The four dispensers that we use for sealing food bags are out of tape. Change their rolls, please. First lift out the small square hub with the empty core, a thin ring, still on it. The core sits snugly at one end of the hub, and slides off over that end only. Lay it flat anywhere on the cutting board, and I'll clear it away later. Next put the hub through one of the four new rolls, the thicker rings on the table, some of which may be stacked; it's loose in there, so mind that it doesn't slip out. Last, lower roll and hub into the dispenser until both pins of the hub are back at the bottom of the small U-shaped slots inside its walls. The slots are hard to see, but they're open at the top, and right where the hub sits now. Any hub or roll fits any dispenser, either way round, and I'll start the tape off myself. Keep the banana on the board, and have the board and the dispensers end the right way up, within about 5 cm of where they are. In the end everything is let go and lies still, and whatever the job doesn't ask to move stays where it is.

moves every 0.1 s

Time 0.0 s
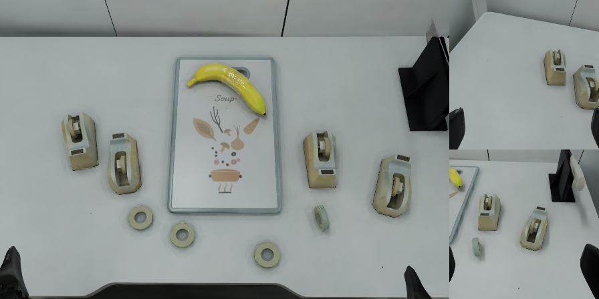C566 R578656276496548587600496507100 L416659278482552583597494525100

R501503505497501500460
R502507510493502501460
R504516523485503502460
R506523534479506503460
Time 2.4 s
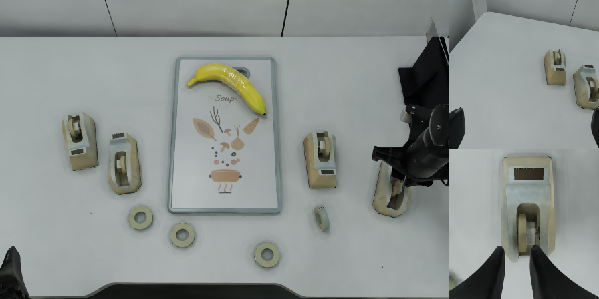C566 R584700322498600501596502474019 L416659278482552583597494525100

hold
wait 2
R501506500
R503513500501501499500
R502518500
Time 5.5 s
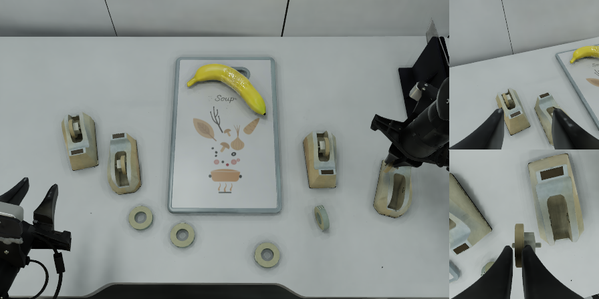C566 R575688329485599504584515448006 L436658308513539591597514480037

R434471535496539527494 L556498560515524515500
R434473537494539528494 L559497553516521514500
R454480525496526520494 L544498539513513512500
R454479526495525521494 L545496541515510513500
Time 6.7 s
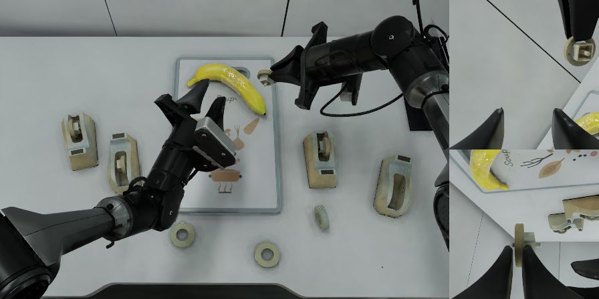C566 R520669359431568526472509404006 L498665351536505593559576473037

R463480508493511515494 L529502515510499506500
R475483505496507510494 L518500509507499504500
R485486503499503506494 L509499504504499501500
R490488502500501504494 L504498502
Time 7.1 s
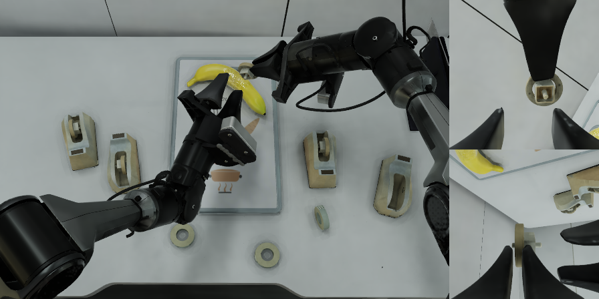C566 R513667361428564528464501407006 L504666354536501593555581478037

R492489502501500504494 L502498500
R493490501501500503494 L502498500
R493490501502500503494 L502498500
R494490501502500503494 L502498500
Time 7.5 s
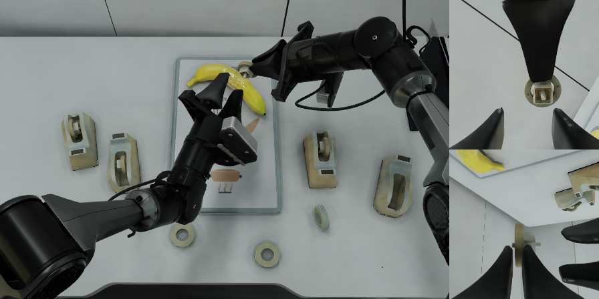C566 R513667361428563529463500407006 L504666354536500593555581479037

R495491501
R496492500
R497495500
R499497500
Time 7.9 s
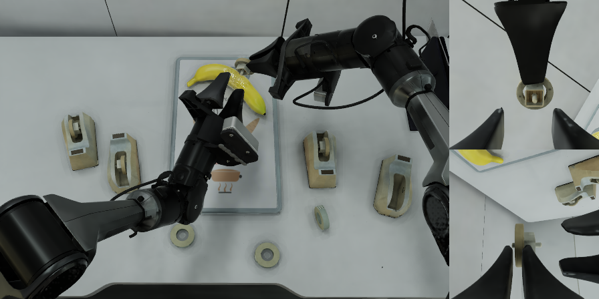C566 R512665361427561529463500407006 L505666354535499594556581480037

R500498500
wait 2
L502501502
L504501505500501501500
L506502508
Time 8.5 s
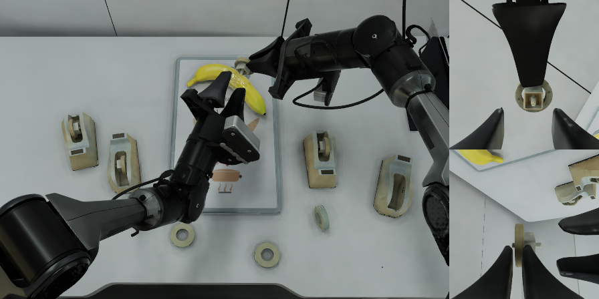C566 R512665361426561529463500407006 L505665355535499594556581480037

L507503510
L507504512
L507505512498501502500
L505504512499501502500
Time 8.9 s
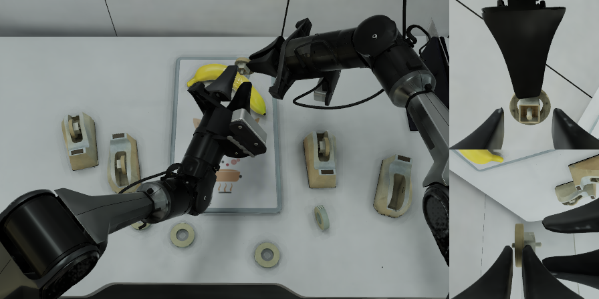C566 R512665361426561530463500407006 L508666358535499593556581480037

L504504511
L502503507
L501503504
L500503502
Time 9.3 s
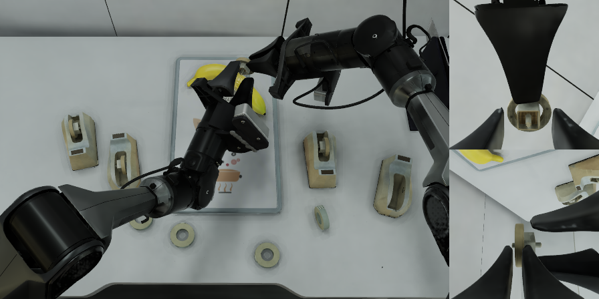C566 R512665361426561530463501407006 L509666360536498593555581480037

L500503502
L500503502
L500503501
L500502501499501501464
L500501500499501501464
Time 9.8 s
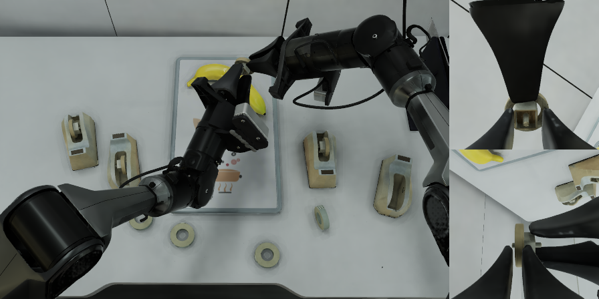C566 R512665361426561530463501407006 L509666360536499593555581479019

L500501500499501501480
L500501500499500500485
L500501499499500500485
L500501499499500500485
hold
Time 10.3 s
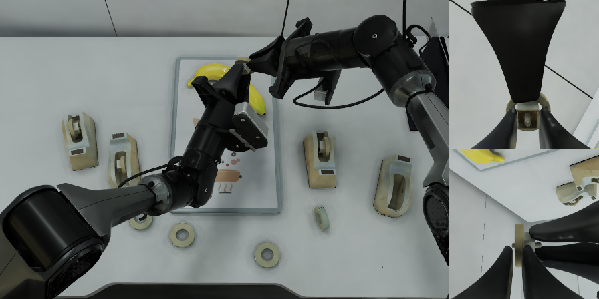C566 R512665362427561530463501407006 L509666361537499593554581479017

hold
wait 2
R502500504
R503500508
R505500514
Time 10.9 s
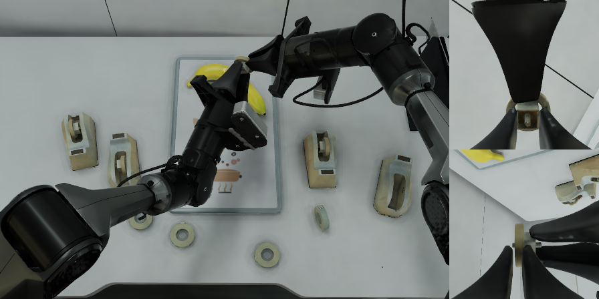C566 R511664362426561529464501407006 L508666361536500593554581479017

R508500518
R515505520502501497494 L502502498
R522510522505502495494 L503502498
R529527513512502488494 L504501498
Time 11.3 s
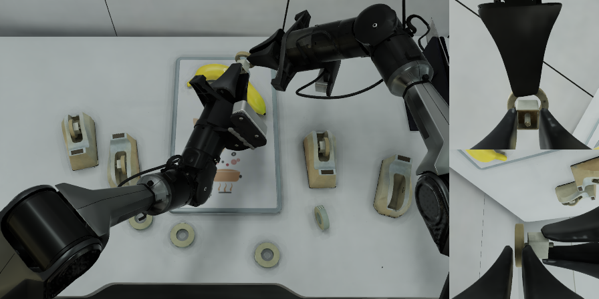C566 R513665365426561528466503406006 L509666361536500593554581479017

R532543501518501481495 L502501499
R526559480521498474494
R519566466522496471494 L498498501
R510565453523494469494 L498498501
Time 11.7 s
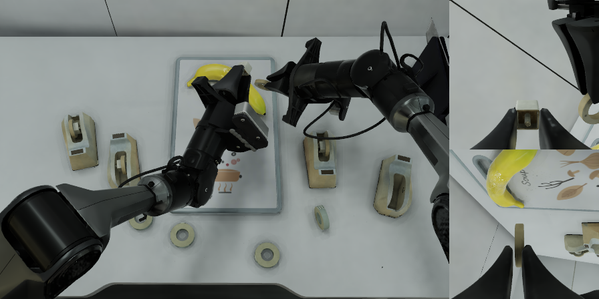C566 R521683358443570542472531409006 L509667360537501593554581478017

R506562448523493468494 L498498501
R503555445523494468494 L498498501
R502549445522495468494 L498498501
R499539446521495469494 L499499501
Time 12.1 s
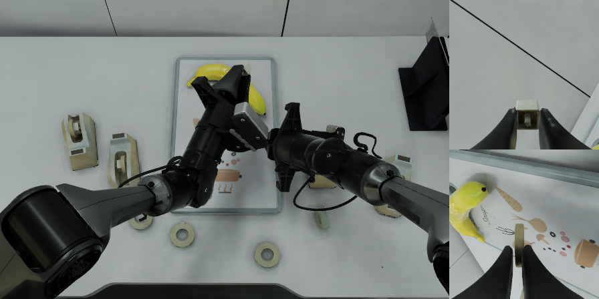C566 R521700339464575555494557418006 L509667360537501593554581478017

R497532448520495469494
R497522457517496474494
R498515467515496479494
R502516481510497486494
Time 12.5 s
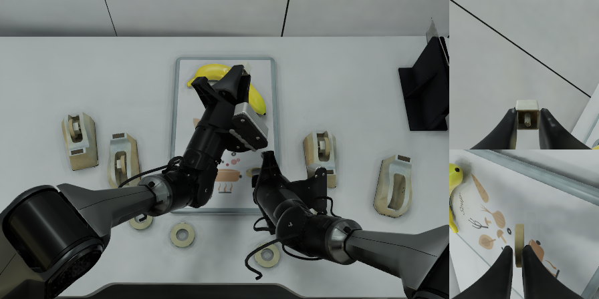C566 R517706326478571567514571431006 L509667360536500593554581478017

R504519490506498490494
R506520495502500494494
R505519497501499495494
R505514498501499496494
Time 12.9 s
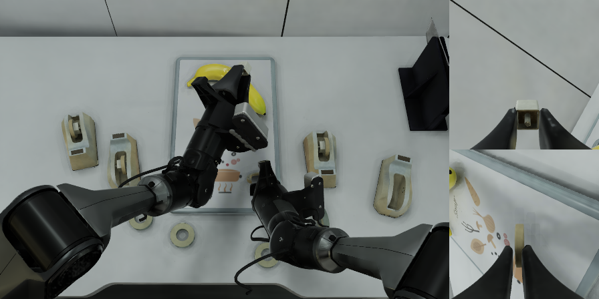C566 R518709325482569570516572432006 L509667360537500593554581478017

R505511498501498496494
R505508497500498496494
R505508497500498496494
R505508497500498496494
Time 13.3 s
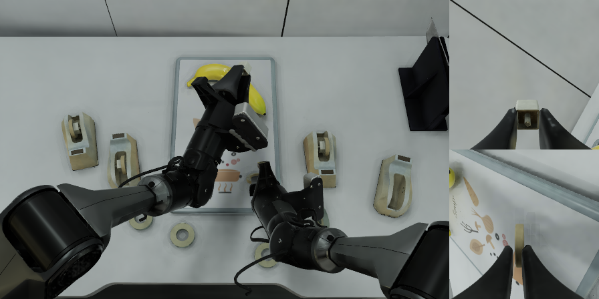C566 R518710325482569570516572433006 L509667360537500593554581478017

R505508497500498496494
R504506498500498497494
R503503499
hold
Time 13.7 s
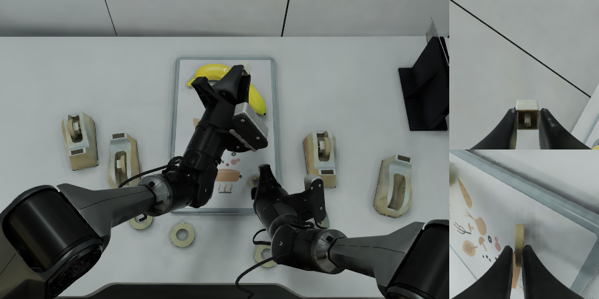C566 R519712324482570569520572433006 L509667360537500593554581478017

hold
hold
hold
R500500500500501500522
R500500500500501500522
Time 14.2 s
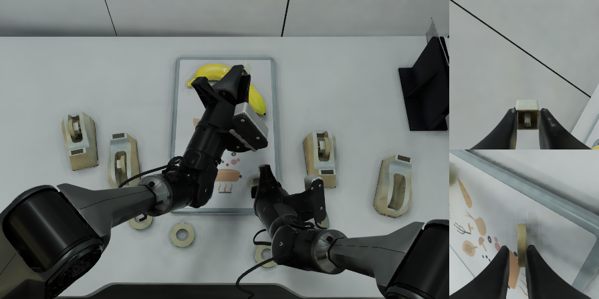C566 R519712324482570569520572433018 L509667360537500593554581478017

R500500500500500500516
hold
hold
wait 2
R501495496
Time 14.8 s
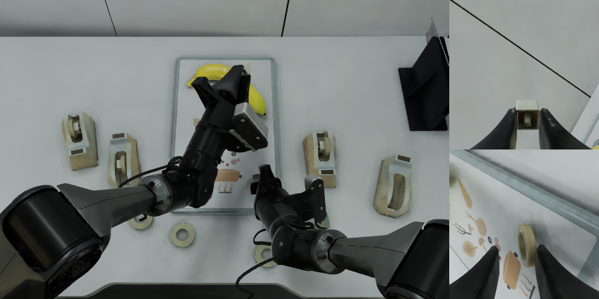C566 R519712324482570570520572433027 L509667360537500593554581478017

R502490492
R506484486498493497500
R509480482497485495500
R511486482494472491500
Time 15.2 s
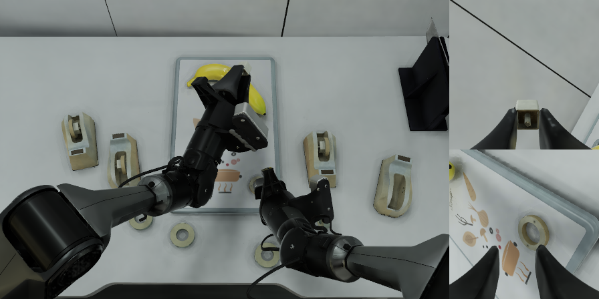C566 R521707320478572566529570434027 L509667360537500593554581478017

R515494486492463488500
R517500488491457485500
R517502487492455483500
R520501485492455481500
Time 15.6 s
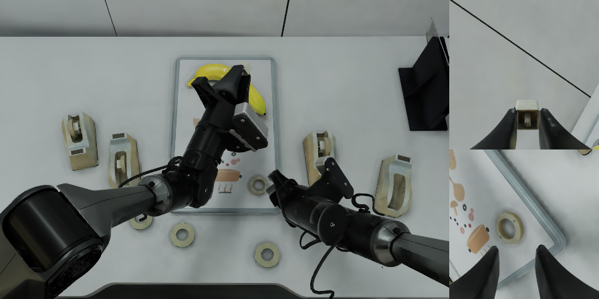C566 R527707316465582545564556447027 L509667360537500593554581478017

R521498486492455480500
R525494488492457478500
R529492489492458476500
R534491489492459475500
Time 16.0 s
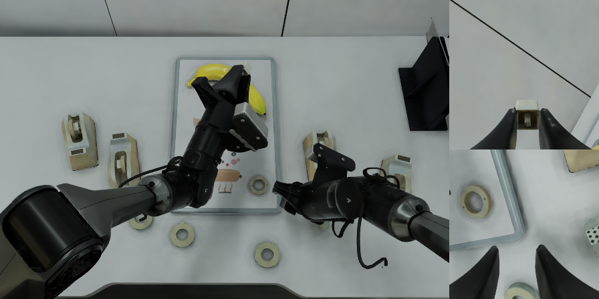C566 R535706312470593519592533481027 L509667360537500593554581478017

R538492489492460474500
R539494490493464475500
R538495491493468477500
R529497494494477482500
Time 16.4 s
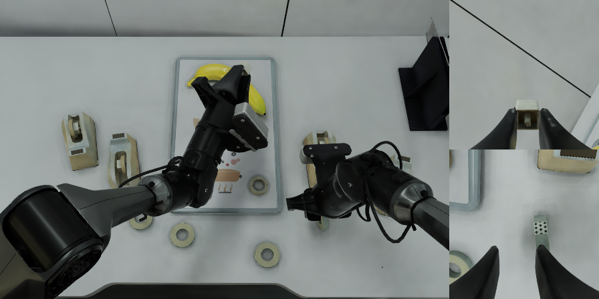C566 R546704309490599504598509518027 L509667360537500593554581478017

R522497497495484487500
R513498500497491493500
R507498501499495496500
R504498501
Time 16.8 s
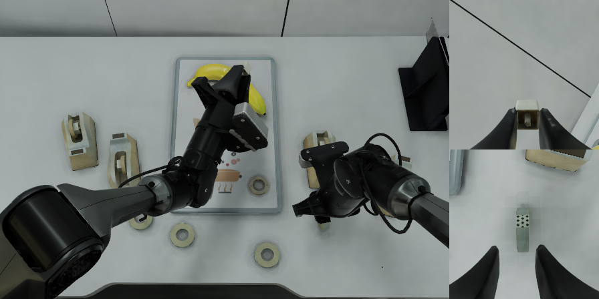C566 R549704309497600500596503528027 L509667360537500593554581478017

R503497502
R502497501
R502497501
R502498501
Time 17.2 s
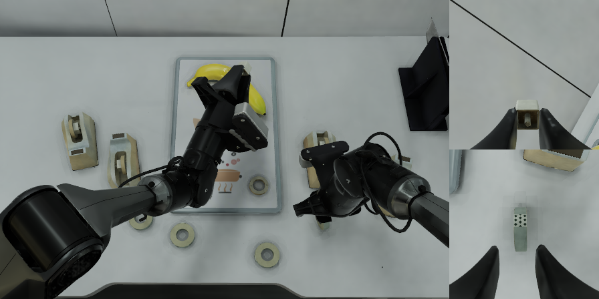C566 R549704309498600500596502528027 L509667360537500593554581478017

R501499501
hold
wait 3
R501508502
R501515503
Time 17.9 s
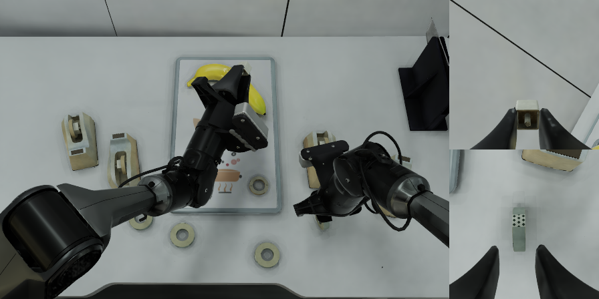C566 R550704309498600499596502529027 L509667360537500593554581478017

R501521503
R500524502
R501518500
R501510499
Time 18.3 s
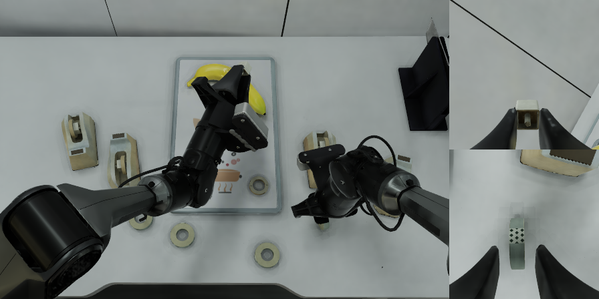C566 R550710310499600499596502528027 L509667360537500593554581478017

R501505499
R501503498
R501503498
R501503498
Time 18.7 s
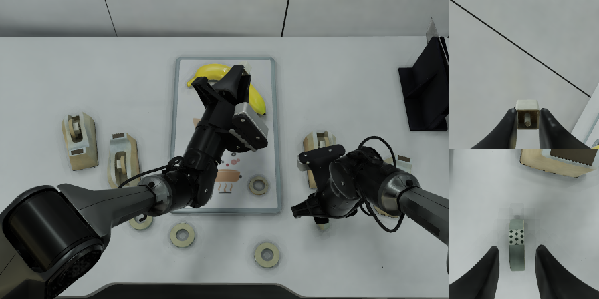C566 R550710310498600500596502528027 L509667360537500593554581478017

R501503498500500500473
R501502499500500500473
R500501499500500500486
R500501499500500500490
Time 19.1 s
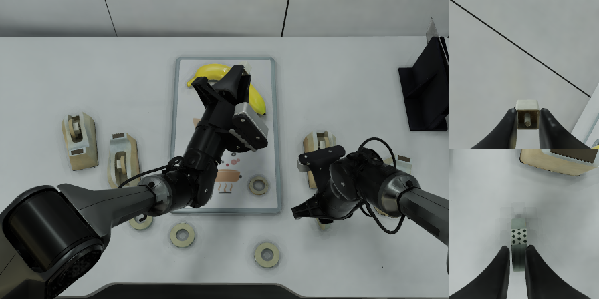C566 R550711310498600500596502528011 L509667360537500593554581478017

R500501499500500500490
R500501500500500500490
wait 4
R500494500
R499487500
R483484509497496508490
R466480520494492515490
R456479535496486523490
R454480544498483528490
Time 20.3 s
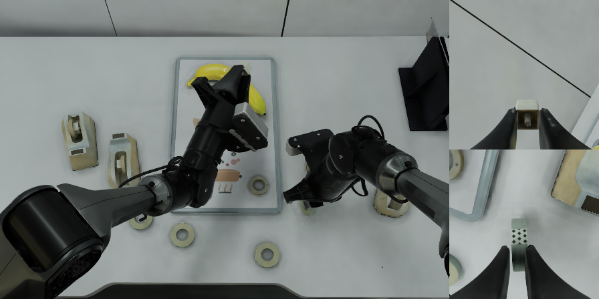C566 R543707316487599496592514536011 L509667360537500593554581478017

R467472552506479528490
R479462557514476526490
R485450562523475524490
R486442566528475522490
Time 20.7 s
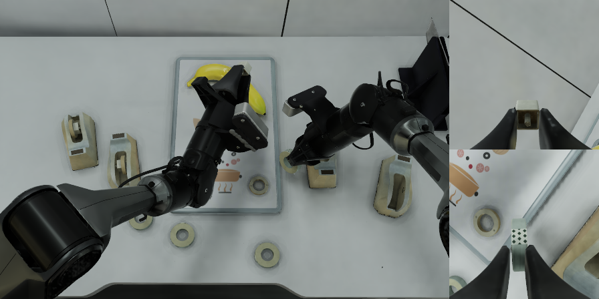C566 R535697337458591504572531562011 L509667360537500593554581478017

R480438567529477521490
R475436566529479519490
R469436563529481518490
R466435560529482518490
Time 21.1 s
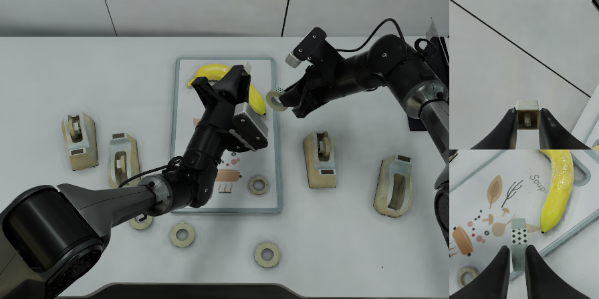C566 R528680361439577520551518584011 L509667360537500593554581478017

R464440546526484517490
R464445533523486515490
R469458514516489512490
R473468501511492509490
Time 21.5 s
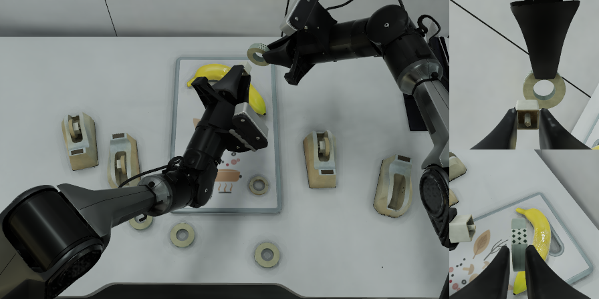C566 R520668373427563528539504592011 L509667360537500593554581478017

R479478491506494506490
R483483487504496504490
R489484489503497503490
R492483494503498503490
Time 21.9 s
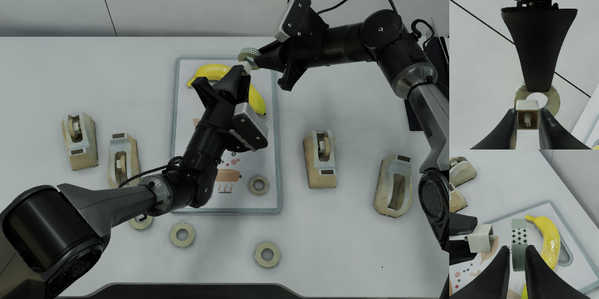C566 R516667370425561527535503593011 L509667360537500593554581478017

R493482497503499503490
R493483497502499503490
R493483497502499503490
R493483496502499503490
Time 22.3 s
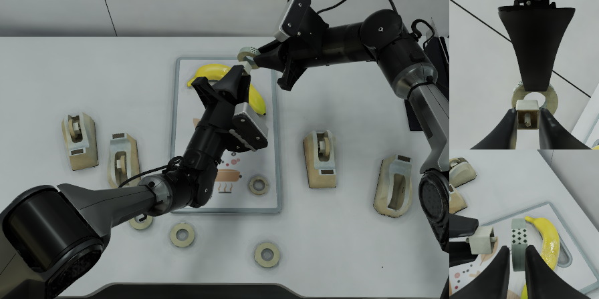C566 R516667370425561527536502593011 L509667360537500593554581478017

R494485497502499503490
R496489498
R498494499
R499497500
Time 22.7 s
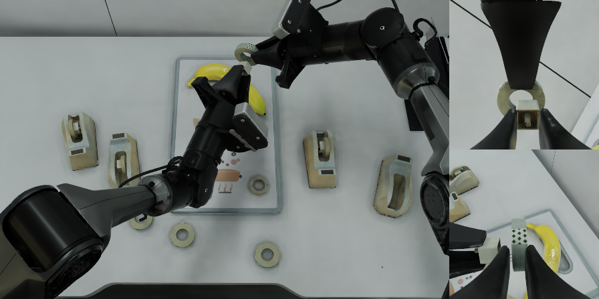C566 R515664370424559528535501594011 L509667360537500593554581478017

R499498500
hold
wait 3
R501501498
R501503497
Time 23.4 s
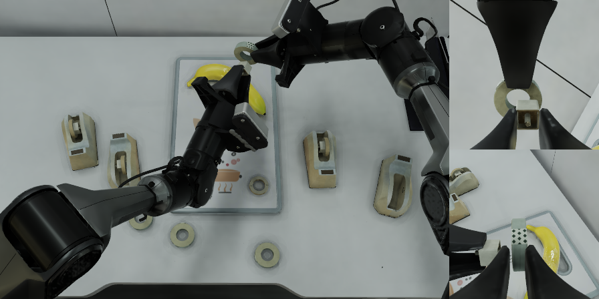C566 R515663370424558528535501594011 L509667360537500593554581478017

R501505495
R502509494
R502509495
R502507498
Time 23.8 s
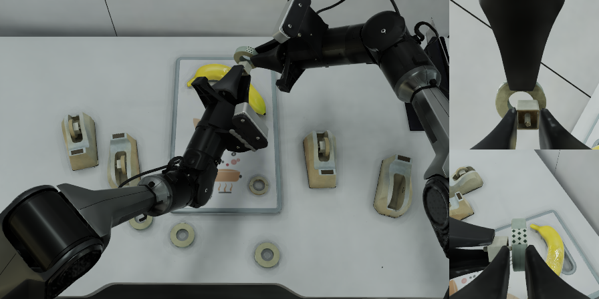C566 R514663368423558527534501594011 L509667360537500593554581478017

R502505500
R502504500
R502504500
R502504500
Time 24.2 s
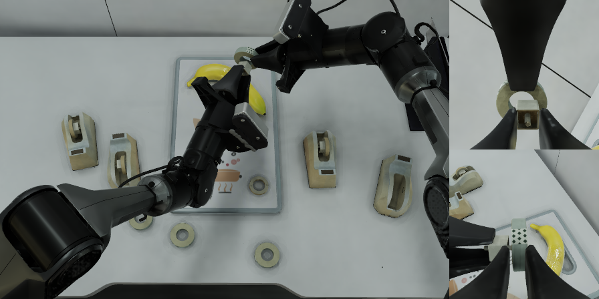C566 R515664368423558527534501594011 L509667360537500593554581478017

R501504501
R501503501
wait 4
R500501499
hold
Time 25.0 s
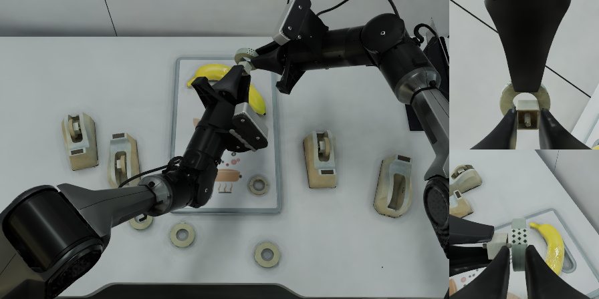C566 R515664368424558528535501594011 L509667360537500593554581478017

R499501497
R498499496
R498498494
R497497493
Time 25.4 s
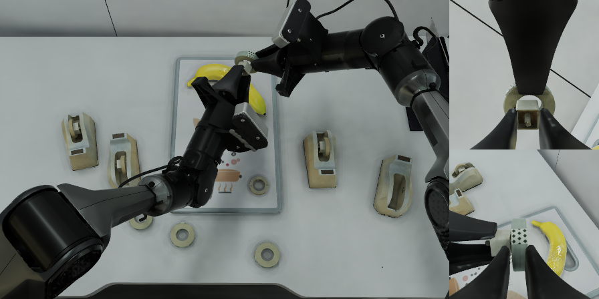C566 R515665366424559527535502594011 L509667360537500593554581478017

R497497495
R498498497
R498498498
R499498499
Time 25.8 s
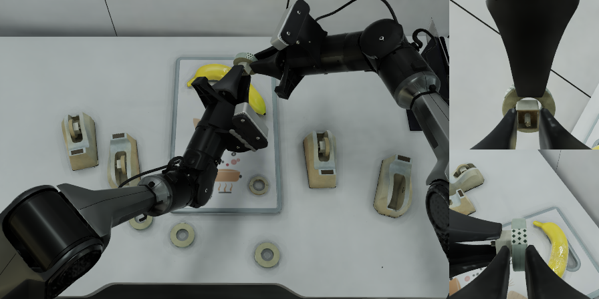C566 R514665366424558528535501594011 L509667360537500593554581478017

R499498499
R499498499
R499498499
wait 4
R500500498
